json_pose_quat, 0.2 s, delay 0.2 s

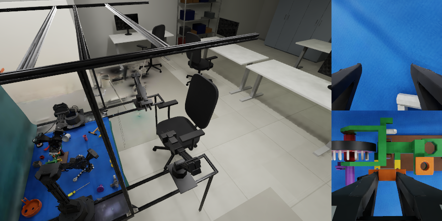R 84 59 218, 48 -7 -88, -11 -99 2, 17. L -82 108 47, -4 -62 -79, -51 69 -51, 52. Camera -346 1033 1182, -32 -70 -63, -91 42 0
{"right": {"position": [0.084, 0.059, 0.218], "rotation": [0.023, 0.967, -0.050, 0.249], "gripper": 0.017}, "left": {"position": [-0.082, 0.108, 0.047], "rotation": [0.105, 0.241, -0.914, 0.309], "gripper": 0.052}}

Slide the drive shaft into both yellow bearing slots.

{"right": {"gripper": 0.000}, "left": {"position": [-0.124, 0.106, 0.042], "rotation": [0.210, 0.172, -0.938, 0.215], "gripper": 0.054}}
